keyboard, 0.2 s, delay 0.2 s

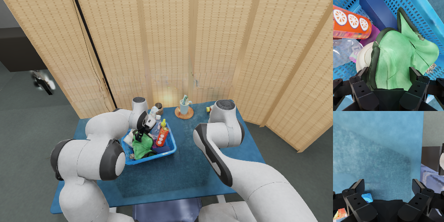R 212 781 430, 1 100 3, 7 3 -100, 85. L -184 947 594, -5 99 -10, -46 -11 -88, 72. Camera 1096, -2 76 66, 100 3 0

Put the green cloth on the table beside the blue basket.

L> r3 w1 x41
